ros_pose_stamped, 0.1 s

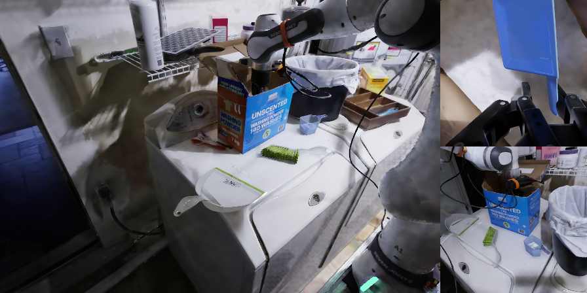R 644 -124 131, 1 0 -100, -89 45 -1, 29. Camera 11 535 570, 65 -48 -58, -59 -81 1
pose: {position: {x: 0.6445, y: -0.1239, z: 0.1312}, orientation: {x: -0.523, y: 0.853, z: -0.002, w: 0.003}}
gripper: {position: 0.0285}

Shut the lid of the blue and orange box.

pose: {position: {x: 0.6417, y: -0.1234, z: 0.1638}, orientation: {x: -0.515, y: 0.857, z: 0.008, w: 0.006}}
gripper: {position: 0.0282}
